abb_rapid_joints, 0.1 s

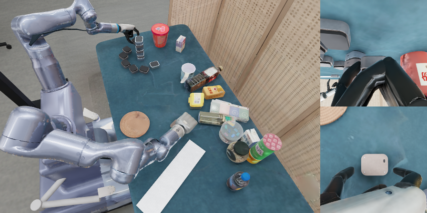R joints 57 -86 11 -64 -79 24 14, 477 -123 46, -19 35 -92, 88 48 0, 72, tips 7 84 131, -2 143 145, -13 80 91, -31 83 85, -46 81 73. L joints -52 -87 62 -59 19 57 -78, 427 547 60, 40 -56 -73, 82 57 1, 46, tips 13 93 120, 31 132 139, 33 73 86, 42 80 64, 57 79 56. Camera 252 -503 907, 17 50 -85, 95 -32 0
T_ROB_R: MoveAbsJ [56.9,-85.5,11.4,-64.5,-79.2,24.4,14.0], vmax, fine, tool0;
T_ROB_R: g_MoveTo 71.7;
T_ROB_R: Set_thumb [7.4,83.9,131.1];
T_ROB_R: Set_index [-1.6,142.8,144.9];
T_ROB_R: Set_middle [-13.3,80.2,91.4];
T_ROB_R: Set_ring [-30.9,83.2,84.9];
T_ROB_R: Set_little [-45.6,81.5,73.3];
T_ROB_L: MoveAbsJ [-52.3,-86.8,61.7,-59.1,18.8,56.5,-77.9], vmax, fine, tool0;
T_ROB_L: g_MoveTo 46.3;
T_ROB_L: Set_thumb [12.7,93.0,119.7];
T_ROB_L: Set_index [30.6,132.3,138.7];
T_ROB_L: Set_middle [32.6,72.6,86.1];
T_ROB_L: Set_ring [42.2,80.1,64.3];
T_ROB_L: Set_little [57.5,79.4,56.4];

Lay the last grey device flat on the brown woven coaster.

T_ROB_R: MoveAbsJ [56.8,-85.7,11.4,-64.0,-79.9,24.7,14.9], vmax, fine, tool0;
T_ROB_R: g_MoveTo 79.2;
T_ROB_R: Set_thumb [7.4,84.4,130.7];
T_ROB_R: Set_index [-1.6,142.2,145.0];
T_ROB_L: MoveAbsJ [-49.0,-89.2,60.0,-50.9,19.0,51.3,-77.9], vmax, fine, tool0;
T_ROB_L: g_MoveTo 26.4;
T_ROB_L: Set_thumb [12.8,92.9,119.9];
T_ROB_L: Set_index [30.6,131.4,138.6];
